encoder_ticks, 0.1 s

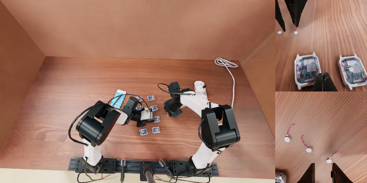R joints 16 109 64 -46 -5 71, 307 -154 31, -2 9 -100, -84 -55 -3, 20. L joints -31 113 41 20 51 42, 249 -46 35, -6 -87 -49, -100 4 5, 0. Camera 4 48 859, 48 0 -88, 3 -100 2
2225,3288,2782,1524,1986,2860,20,1697,3331,2510,2275,2629,2524,0

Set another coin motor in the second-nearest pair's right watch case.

2231,3284,2770,1534,1981,2864,21,1695,3332,2517,2296,2628,2522,0
